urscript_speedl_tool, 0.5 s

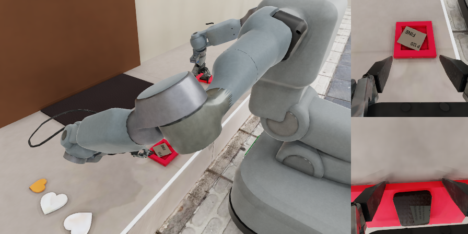R 171 678 1416, 14 96 23, -86 0 51, 85. L -113 587 655, 44 66 61, 81 0 -58, 71. Camera 686, 0 56 83, 100 0 0

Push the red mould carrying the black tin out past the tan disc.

speedl(in_tool([-0.212, -0.003, 0.061, 0.02, -0.11, 0.06]), a=5) # right
rq_move(41) # right
speedl(in_tool([-0.001, -0.002, -0.001, 0.00, 0.00, 0.00]), a=5) # left
rq_move(73) # left
